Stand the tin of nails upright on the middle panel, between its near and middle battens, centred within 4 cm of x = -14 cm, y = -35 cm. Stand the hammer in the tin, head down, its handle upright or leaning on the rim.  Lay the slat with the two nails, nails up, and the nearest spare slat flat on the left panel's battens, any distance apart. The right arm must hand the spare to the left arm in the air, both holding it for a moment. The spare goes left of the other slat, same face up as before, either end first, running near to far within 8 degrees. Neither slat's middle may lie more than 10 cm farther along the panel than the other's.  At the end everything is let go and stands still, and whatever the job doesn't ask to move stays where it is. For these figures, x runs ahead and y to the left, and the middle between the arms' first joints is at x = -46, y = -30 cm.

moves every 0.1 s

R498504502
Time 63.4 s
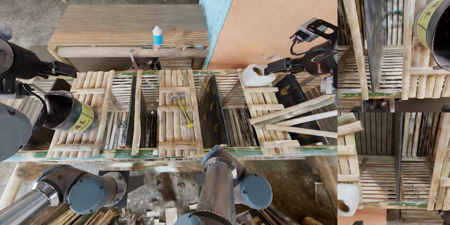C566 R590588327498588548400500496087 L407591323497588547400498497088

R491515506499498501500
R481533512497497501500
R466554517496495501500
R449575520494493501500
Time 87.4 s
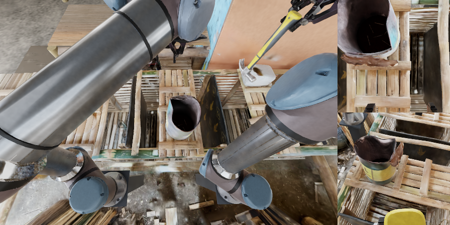C566 R594568357452587486472500596038 L495602350500600500400500498061

L469589530
L457611532500498500500
L463591525
L452602521500498500500
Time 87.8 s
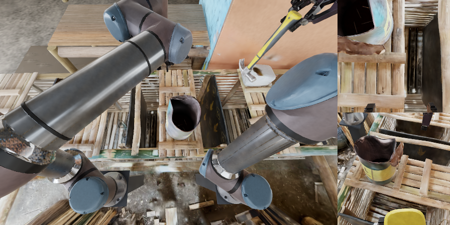C566 R594568357452587486472500596038 L487624357500600500400500497061

L441611514500498500500
L451590509
L440600502500498500500
L432604493
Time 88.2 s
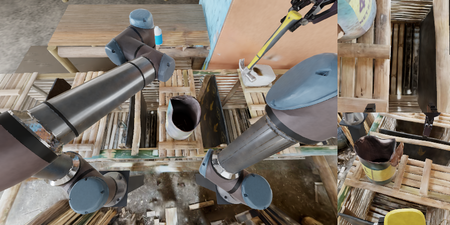C566 R594568357452587486472500596038 L476645360500600500400500495061

L423609485500498501500
L438586485
L437581478500498501500
L442571475
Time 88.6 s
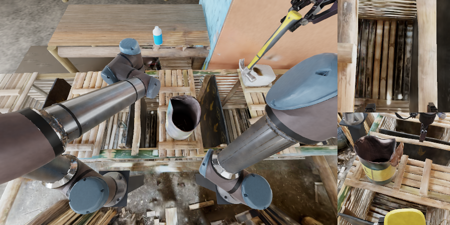C566 R594568357452587486472500596038 L458671357500600500400500493061

L446563473
L456550476
L470533483
L482520489
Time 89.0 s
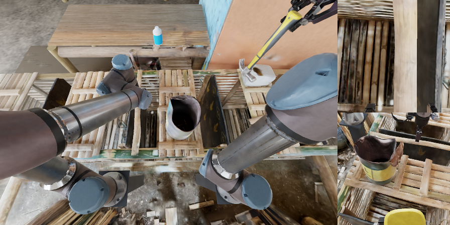C566 R594568357452587486472500596038 L448683351500600500400500493061

L490510494
L495505497
L497503498
L498502499
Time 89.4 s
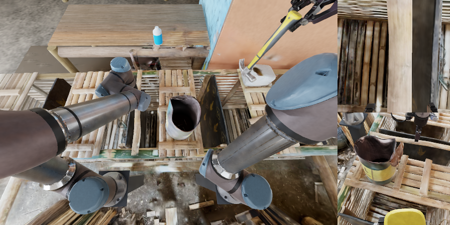C566 R594568357452587486472500596038 L446685350500600500400500493061

L499501499
hold
hold
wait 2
L500505500500499500487
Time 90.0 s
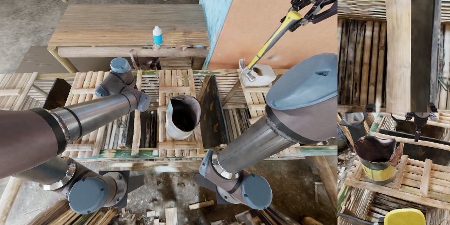C566 R594568357452587486472500596038 L446685350499600500400499493061

L501512500500499500487
L501517500500499500487
L501516500
L501518500
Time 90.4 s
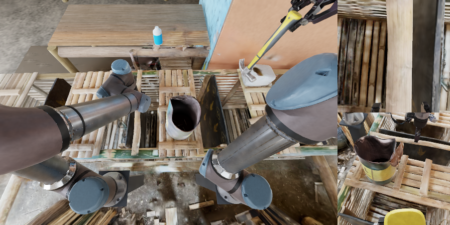C566 R594568357452587486472500596038 L446688350500600500400499492048

L501519500
L501522500
L501518499
L501516499
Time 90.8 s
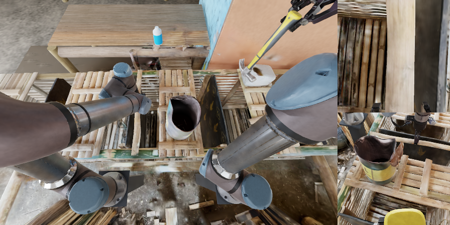C566 R594568357452587486472500596038 L446693350500600500400499492048

L501514499
L500511500
L500509500
L500507500500501499460
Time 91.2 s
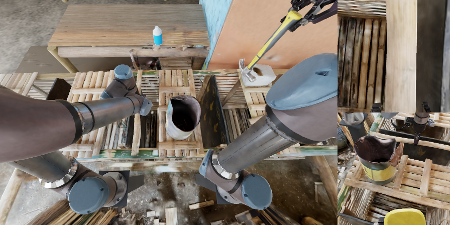C566 R594568357452587486472500596038 L446696350500600500400499492048

L500505500500501500460
L500503500500501500460
hold
L500501500500500500464
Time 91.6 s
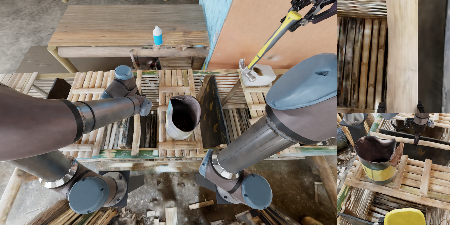C566 R594568357452587486472500596038 L446696350500600500400500492036

L500500500500500500464
L500499500500500500464
hold
L500496500
L500493500
L500482500
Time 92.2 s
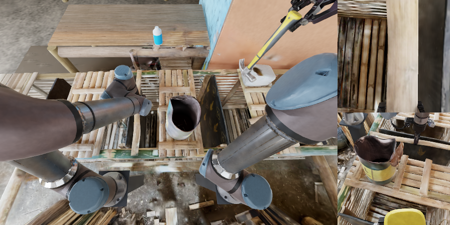C566 R594568357452587486472500596038 L446696350499600500400499492036

L501471500
L501462501
L501456501
L501461501
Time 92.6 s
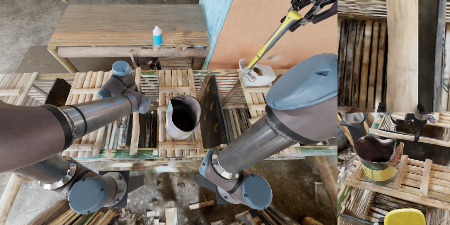C566 R594568357452587486472500596038 L446688350499600500400499492036

L501468501
L501478501
L501486501
L501492501
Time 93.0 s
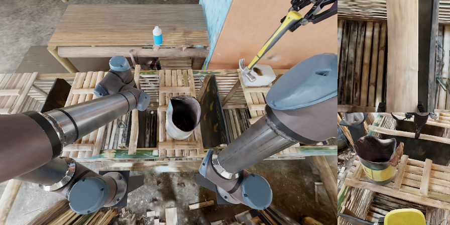C566 R594568357452587486472500596038 L446682350499600500400499492036

L501495501
L501497501
hold
hold
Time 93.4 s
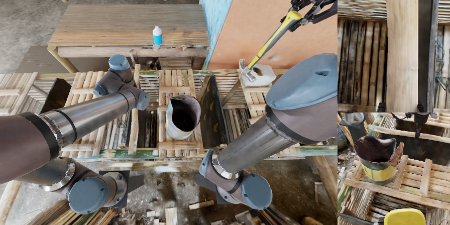C566 R594568357452587486472500596038 L446681350500600500400500492036

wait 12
L493500503
L472500509
L442500516
L407499522499501500490
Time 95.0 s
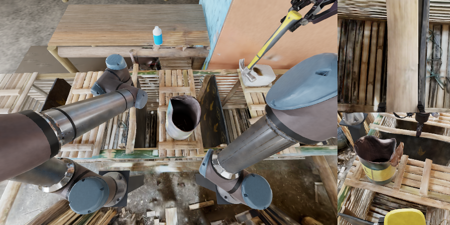C566 R594568357452587486472500596038 L442682351500600500400500492036

L375499523
L394499517
L379499511499502500490
L370499502498502500490
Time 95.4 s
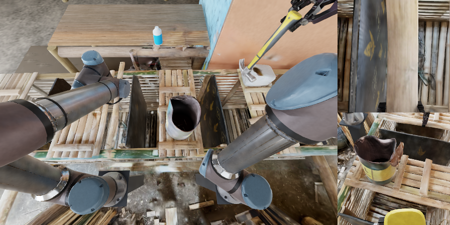C566 R594568357452587486472500596038 L413682356500600499400500494036

L395499499
L391499492
L400499487499501499490
L415500487
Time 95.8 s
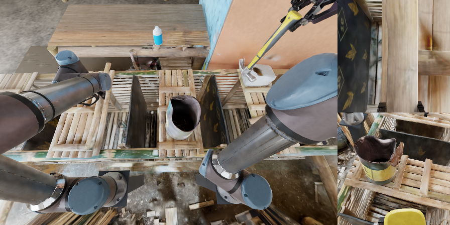C566 R594568357452587486472500596038 L386682354500600497400500495036

L439500490
L462500493
L480499497
L490499499
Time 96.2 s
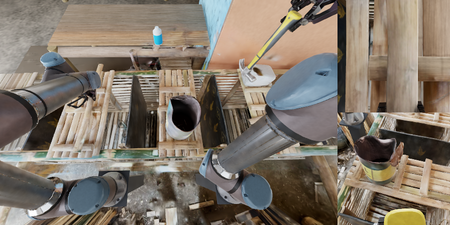C566 R594568357452587486472500596038 L375682352500600497400500495036

L495499500
L498499501
hold
hold
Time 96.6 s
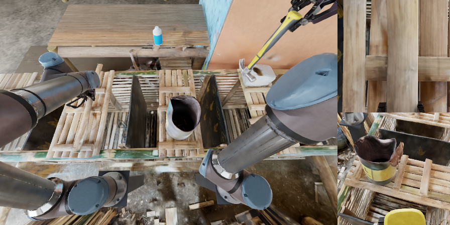C566 R594568357452587486472500596038 L374682352501600497400500495036

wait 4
L500506500
L500512499
L500518500
L500516499
L500516499
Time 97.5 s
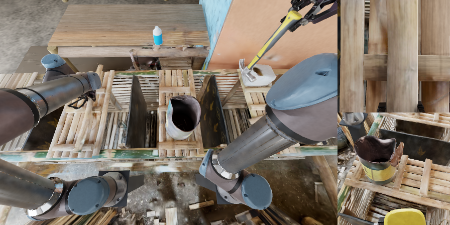C566 R594568357452587486472500596038 L374684352500600497400500495036

L500515499
L500513499
L500511499
L500507499500500500525
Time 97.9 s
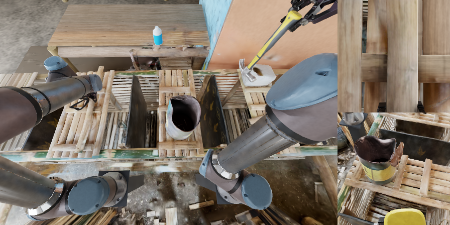C566 R594568357452587486472500596038 L374687352500600497400500495036

L500504499500500500525
L500502499500500500525
L500502499500500500525
L500489499500500500518
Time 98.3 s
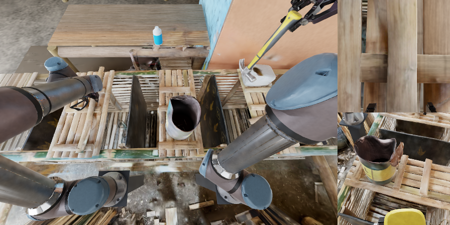C566 R594568357452587486472500596038 L374688352500600497400500495059

L500477499
L507456499501503500500
L514438502502506499500
L528430503505512499500
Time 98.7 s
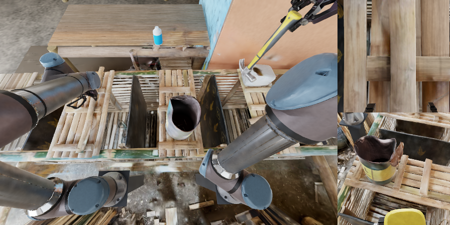C566 R594568357452587486472500596038 L375682352501600497400500496061

L540426504507516498500
L549426504508520497500
L554426504509522497500
L543444503507517497500
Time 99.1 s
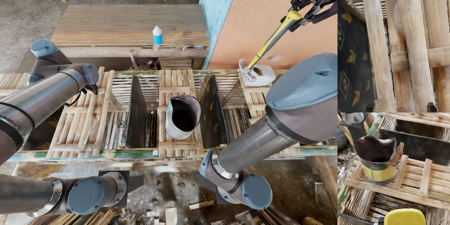C566 R594568357452587486472500596038 L386663353503600503401502512061

L544444503508518497500
L545443504508519497500
L550438504509521497500
L554433504509522497500
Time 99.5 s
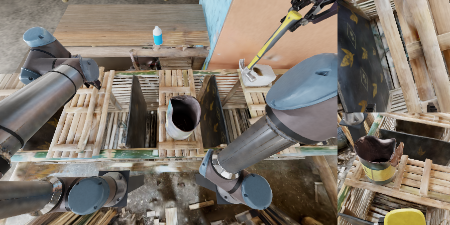C566 R594568357452587486472500596038 L395651354506599508403503525061

L557430504510523496500
L559429504510523496500
L545445503508518497500
L545444503508518497500
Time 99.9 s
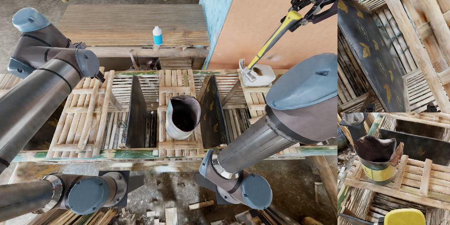C566 R594568357452587486472500596038 L409635355511598514410504543061

L546443503508519497500
L551438503509521497500
L555433504509522497500
L550439503509520497500
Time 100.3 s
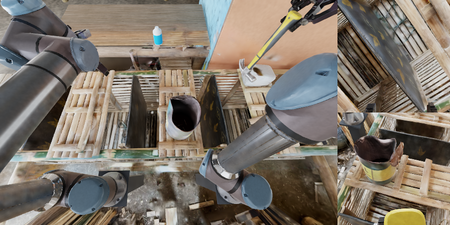C566 R594568357452587486472500596038 L420622356516597519418502557061

L544445502508518497500
L531461501505513498500
L520474500503508499500
L511485500502505499500
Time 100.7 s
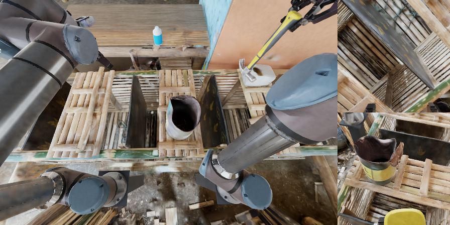C566 R594568357452587486472500596038 L430610357521595522427500568061

L506491500
L503495500
L501496500
L501497500
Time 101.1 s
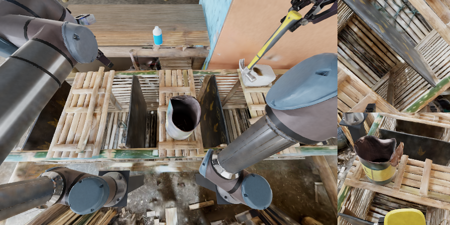C566 R594568357452587486472500596038 L431609357521595522428500569061

L500498500
hold
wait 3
R495500499
R481500499499500498490
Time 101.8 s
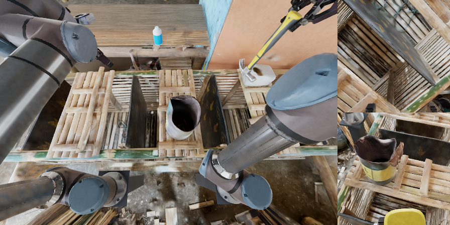C566 R594568357452587486472500596038 L431608357522595522428500570061

R460500497498500496490
R435500494498501493490
R411502488497502490490
R389503479498503488490
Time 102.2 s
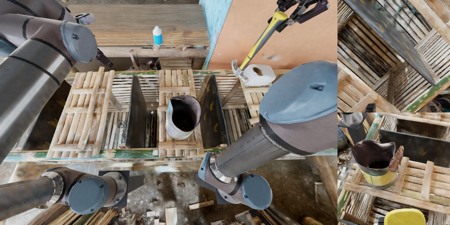C566 R583568357455588485473502596038 L431608357522595522428500570061

R374505467499504487490
R399505471500503489490
R394507460501504489490
R391509449502505490490
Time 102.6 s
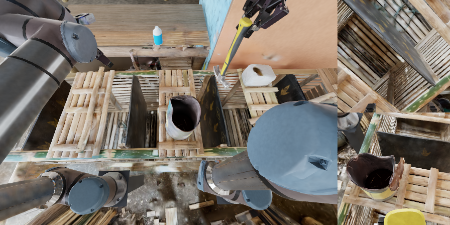C566 R553570349465593486476506597038 L431608357522595522428500569061

R384512436503506490490
R408510446503505493490
R411513438504505494490
R417514433505505495490
